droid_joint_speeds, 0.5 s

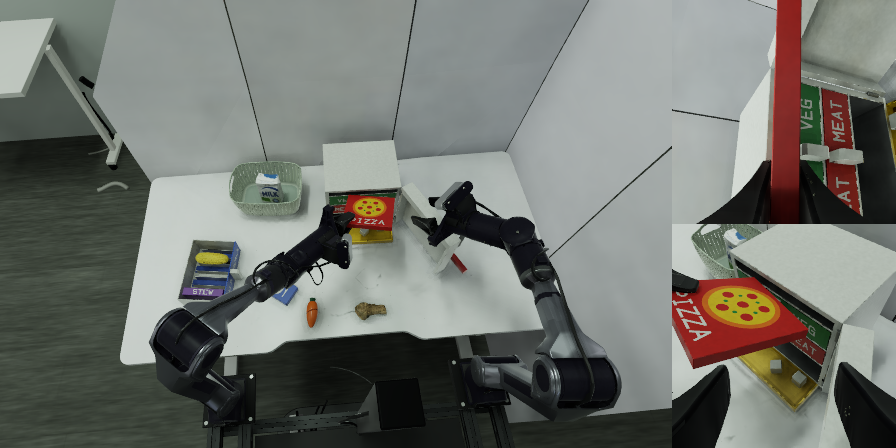R joints -3 72 -52 60 45 -80, 336 -184 279, 61 60 -51, 70 -72 0, 59. L joints -41 94 -50 16 -23 62, 358 -15 224, 68 -68 -28, -38 0 -93, 12. Camera -99 32 1038, 48 -1 -88, -7 -100 -2

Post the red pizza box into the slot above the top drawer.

[0.00, 0.00, 0.00, 0.00, 0.00, 0.00, 0.40, 0.02, 0.03, -0.04, -0.01, 0.00, 0.01, 1.00]
